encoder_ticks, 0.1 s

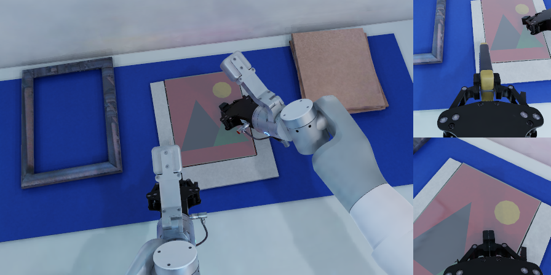R joints 52 7 -46 -45 27 33 16, 666 -11 23, 59 46 -66, 62 -78 1, 0. L joints -9 12 34 -120 -55 50 66, 467 105 119, 81 2 -59, 4 -100 3, 19. Camera 88 77 1013, 46 -4 -89, -8 -100 0
2638,2126,1520,1541,2357,2421,2227,0,1942,2188,2432,681,1426,2621,2799,19

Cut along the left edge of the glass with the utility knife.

2639,2126,1519,1542,2357,2425,2227,1,1979,2188,2429,651,1444,2622,2795,0
